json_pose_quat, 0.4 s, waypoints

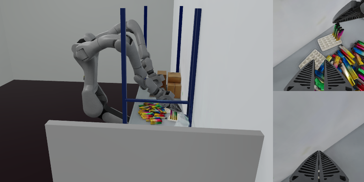R 680 -148 87, 72 20 -67, -34 -74 -59, 0. L 572 31 92, 47 -26 -84, -62 -78 -11, 29. Camera 527 -1767 824, -9 93 -34, 99 10 0
{"right": {"position": [0.680, -0.148, 0.087], "rotation": [0.227, -0.868, 0.283, -0.340], "gripper": 0.000}, "left": {"position": [0.572, 0.031, 0.092], "rotation": [0.044, 0.900, -0.332, 0.279], "gripper": 0.029}}

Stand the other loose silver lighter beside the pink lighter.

{"right": {"rotation": [0.227, -0.867, 0.283, -0.341]}, "left": {"position": [0.544, 0.092, 0.091], "rotation": [0.014, 0.885, -0.456, 0.094]}}
